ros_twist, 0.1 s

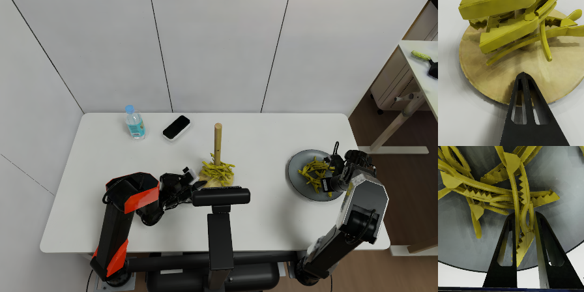R 263 -431 35, 34 0 -94, 11 -99 4, 14. L 285 36 15, 54 -76 -37, -82 -57 -2, 0. Camera -151 5 953, 54 -2 -84, -1 -100 2

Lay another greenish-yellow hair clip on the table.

right_twist: {linear: {x: -0.001, y: 0.049, z: 0.127}, angular: {x: -0.04, y: -0.03, z: 0.80}}
right_gripper: {position: 0.000}
left_twist: {linear: {x: 0.000, y: 0.000, z: 0.000}, angular: {x: 0.03, y: 0.00, z: 0.00}}
left_gripper: {position: 0.000}
